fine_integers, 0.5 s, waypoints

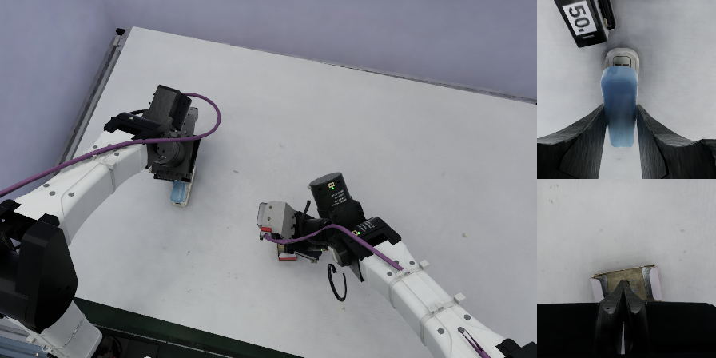R 286 2 43, -6 69 -72, 100 6 -3, 0. L 382 262 39, 25 2 -97, 7 -100 0, 28. Camera 151 14 763, 34 7 -94, 21 -98 0
28572,201,4295,-17163,-18049,-6592,0,38229,26168,3858,-31047,-1058,-3991,2833

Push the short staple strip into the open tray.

29043,170,4292,-17159,-18026,-6618,0,38241,26180,3872,-31043,-1050,-4001,0
